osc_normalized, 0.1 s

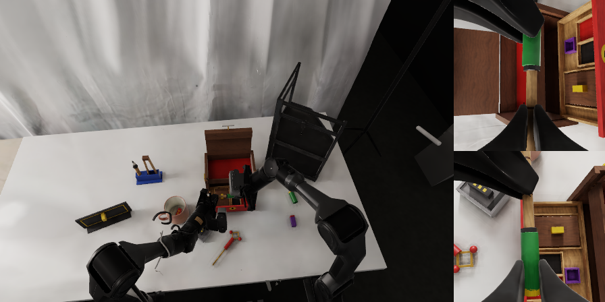R 312 -39 145, 6 51 -86, 100 -2 5, 14. L 305 43 141, 78 -46 -42, -46 4 -89, 8. Camera -121 25 1057, 56 -4 -82, -9 -100 -1

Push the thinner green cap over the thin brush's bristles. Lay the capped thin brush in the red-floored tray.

[0.000, 0.000, 0.000, 0.000, 0.000, 0.000, 1.00, 0.000, 0.000, 0.000, 0.000, 0.000, 0.000, 1.00]
